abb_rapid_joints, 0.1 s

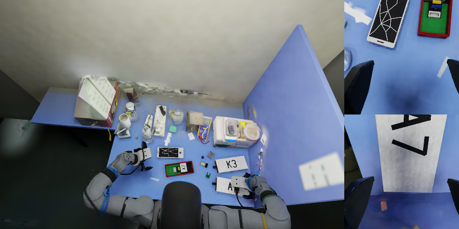R joints -18 -105 53 -11 19 2 44, 151 -334 70, 1 1 -100, 99 -11 1, 81. L joints -71 103 -83 -22 -57 17 -40, 240 165 127, 25 -57 -79, -93 -36 -3, 81. Camera 6 42 1026, 50 2 -87, 8 -100 2
T_ROB_R: MoveAbsJ [-18.3,-105.3,53.4,-10.5,19.4,2.5,43.5], vmax, fine, tool0;
T_ROB_R: g_MoveTo 80.6;
T_ROB_L: MoveAbsJ [-71.4,102.9,-82.7,-22.2,-57.0,17.0,-39.7], vmax, fine, tool0;
T_ROB_L: g_MoveTo 81.1;

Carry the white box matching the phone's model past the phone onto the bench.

T_ROB_R: MoveAbsJ [-17.5,-105.5,53.9,-10.0,19.4,2.5,43.5], vmax, fine, tool0;
T_ROB_R: g_MoveTo 81.8;
T_ROB_L: MoveAbsJ [-69.8,105.6,-83.8,-21.9,-58.5,12.2,-40.3], vmax, fine, tool0;
T_ROB_L: g_MoveTo 81.3;
